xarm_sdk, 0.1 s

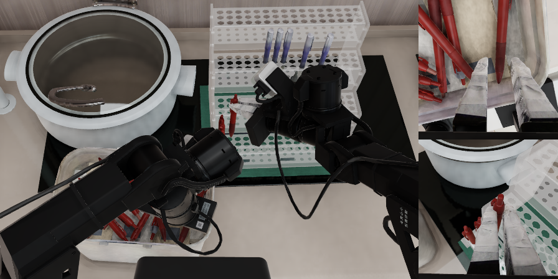R 472 -60 192, 56 74 -38, 80 -60 0, 9. L 271 26 164, 20 -9 -98, -34 -94 2, 24. Camera -1 -4 854, 52 -1 -86, 0 -100 2
right.set_servo_cartesian([471.6, -60.2, 192.1, -179.9, -67.5, 52.7])
right.set_gripper_position(72)
left.set_servo_cartesian([270.6, 26.1, 164.0, 178.8, -12.4, -19.5])
left.set_gripper_position(201)

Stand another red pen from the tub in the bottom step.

right.set_servo_cartesian([471.7, -59.9, 180.9, -178.9, -67.0, 51.8])
right.set_gripper_position(0)
left.set_servo_cartesian([269.4, 23.6, 139.1, 180.2, -10.3, -20.3])
left.set_gripper_position(196)
